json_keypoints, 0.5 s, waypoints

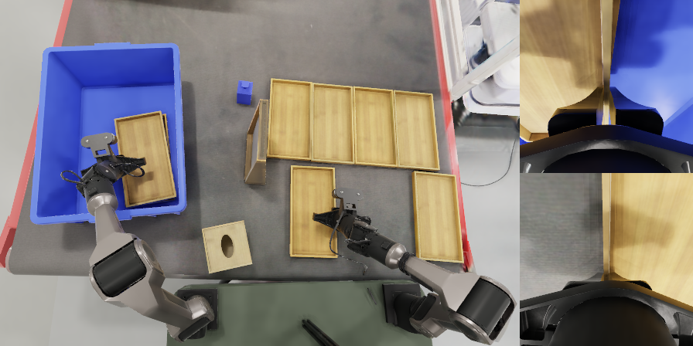R 277 -104 20, 35 -1 -94, 3 100 0, 5. L 413 537 48, 47 11 -87, -23 97 0, 5. Camera 149 205 952, 25 -8 -96, 0 -100 8
{"right": {"points": [234.6, -102.9, 132.2, 276.5, -117.0, 19.9, 277.4, -91.6, 19.9]}, "left": {"points": [356.3, 523.6, 152.9, 409.9, 549.4, 47.9, 415.8, 524.7, 47.9]}}

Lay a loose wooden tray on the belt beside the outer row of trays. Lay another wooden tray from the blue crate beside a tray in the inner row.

{"right": {"points": [231.8, -105.3, 151.7, 273.0, -117.6, 39.2, 273.7, -97.7, 39.1]}, "left": {"points": [358.1, 517.2, 229.9, 411.1, 539.3, 124.1, 415.8, 519.9, 124.2]}}
